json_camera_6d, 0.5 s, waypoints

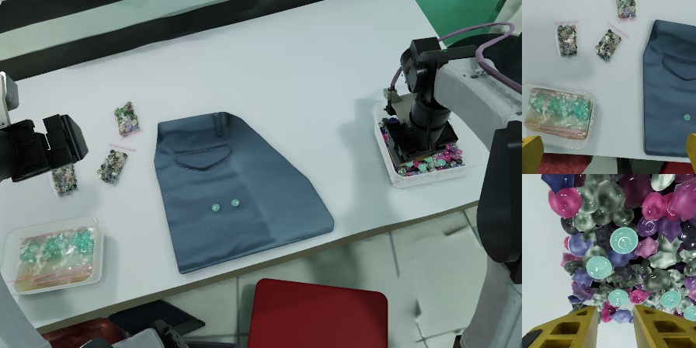R 285 -32 743, 12 45 88, 96 -26 0, 23. L -305 -21 529, -5 1 100, 94 -34 5, 94. Camera 725, -12 -45 -88
{"right": {"position": [0.285, -0.032, 0.743], "rotation": [-0.231, -0.851, 0.471, 0.965, -0.262, 0.000], "gripper": 0.023}, "left": {"position": [-0.305, -0.021, 0.529], "rotation": [-0.339, -0.941, -0.003, 0.940, -0.338, 0.050], "gripper": 0.094}}

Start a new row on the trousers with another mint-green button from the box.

{"right": {"position": [0.288, -0.024, 0.756], "rotation": [-0.230, -0.844, 0.484, 0.965, -0.261, 0.004], "gripper": 0.023}, "left": {"position": [-0.305, -0.021, 0.529], "rotation": [-0.339, -0.941, -0.003, 0.940, -0.339, 0.050], "gripper": 0.094}}
